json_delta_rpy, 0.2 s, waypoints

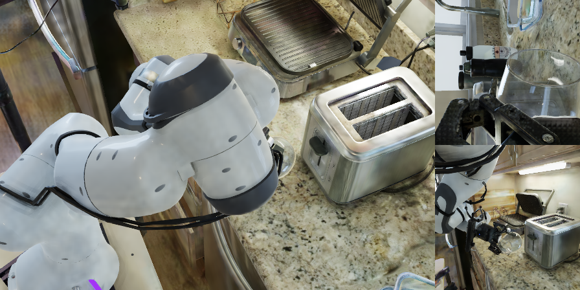R 420 -17 136, 54 -80 -24, -21 15 -97, 85. Camera 47 -547 1052, 25 55 -80, 91 -42 0

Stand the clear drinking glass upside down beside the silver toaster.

{"arm": {"position": {"x": 0.9, "y": 24.7, "z": 0.9}, "rotation": {"roll": 8.5, "pitch": -11.5, "yaw": -0.2}, "grip": 0.52}}
